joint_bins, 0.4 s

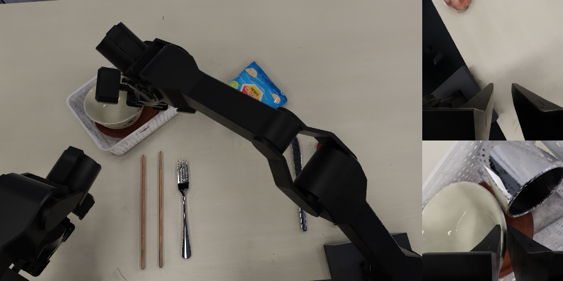R joints 42 140 118 -45 -1 55, 417 83 89, 28 28 -92, -17 -93 -33, 3. L joints -29 79 56 -85 -19 -82, 156 276 145, -10 43 -90, 75 -57 -35, 19. Camera 122 -5 769, 26 -4 -96, -17 -99 0

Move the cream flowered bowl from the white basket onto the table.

128 111 115 137 127 128 0 128 128 128 128 128 128 57
